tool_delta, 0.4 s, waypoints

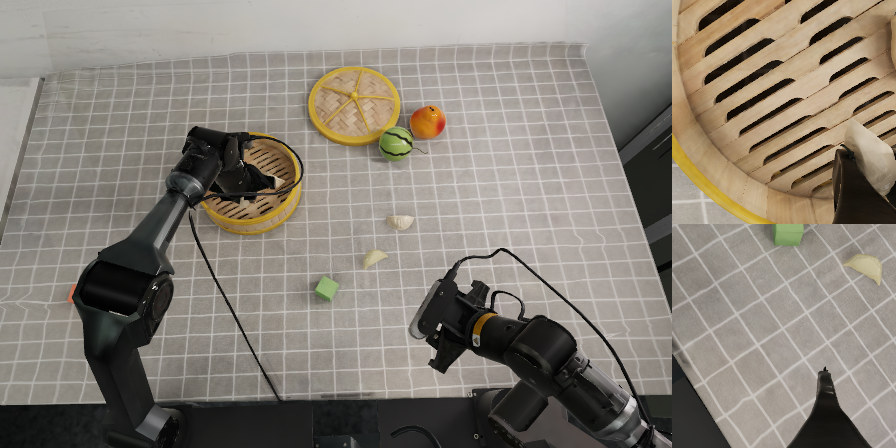R 148 704 129, -35 87 34, 53 -11 84, 40. L -192 798 391, 2 99 10, 100 -2 1, 18. Camera 872, -1 92 38, 100 1 0

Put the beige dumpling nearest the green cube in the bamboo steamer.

R500500500500500500501 L500497519500496501495
